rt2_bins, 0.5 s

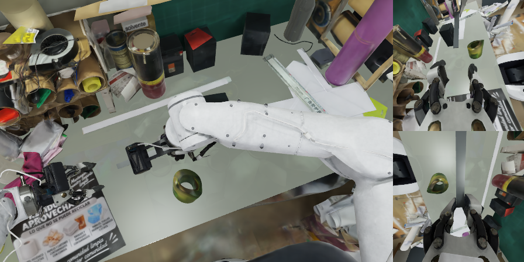R 499 1 267, 24 22 -95, 97 4 25, 18. L 495 209 241, 13 -95 -30, -97 -5 -26, 49. Camera 201 30 990, 40 -15 -91, -34 -94 0

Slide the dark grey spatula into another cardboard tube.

0 127 129 129 128 128 129 255 128 128 128 128 128 128 149
